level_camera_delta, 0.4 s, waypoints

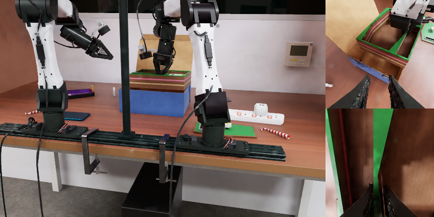R -7 219 1082, -16 99 -3, 23 7 97, 11. L -210 147 1123, 82 53 20, 23 0 -97, 24. Camera 367, 0 31 95, 100 -1 0

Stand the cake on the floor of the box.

R490490519508500499489 L500500500500500500501
